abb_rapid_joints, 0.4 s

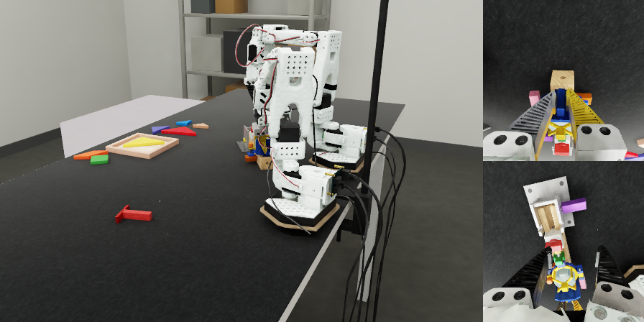R joints 15 -4 4 89 -135, 172 -174 109, 2 0 -100, -90 -44 -2, 36. L joints 51 -12 36 49 97, 123 -48 57, 17 -24 -96, 80 60 -1, 6. Camera -224 738 340, 42 -84 -35, -89 -45 0
T_ROB_R: MoveAbsJ [15.1,-3.5,3.6,89.2,-134.8], vmax, fine, tool0;
T_ROB_R: g_MoveTo 35.6;
T_ROB_L: MoveAbsJ [50.8,-11.6,35.6,48.9,96.6], vmax, fine, tool0;
T_ROB_L: g_MoveTo 6.3;

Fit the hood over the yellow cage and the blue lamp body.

T_ROB_R: g_MoveTo 35.5;
T_ROB_L: MoveAbsJ [50.7,-12.2,38.5,46.2,96.0], vmax, fine, tool0;
T_ROB_L: g_MoveTo 0.0;
